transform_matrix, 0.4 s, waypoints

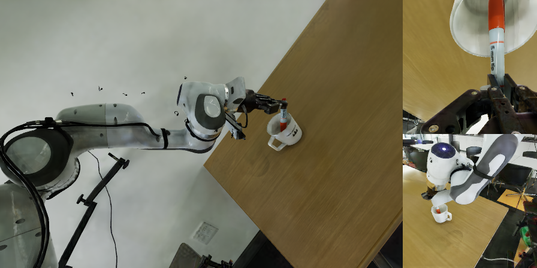R 749 3 131, 46 -28 -84, 56 83 2, 14. Camera 337 -498 605, 28 85 -44, 45 -52 -73
matrix: -0.694 0.556 0.458 0.749 0.479 0.831 -0.282 0.003 -0.538 0.024 -0.843 0.131; gripper: 0.014

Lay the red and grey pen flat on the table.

matrix: -0.845 0.450 0.290 0.725 0.428 0.893 -0.140 -0.045 -0.322 0.006 -0.947 0.203; gripper: 0.000
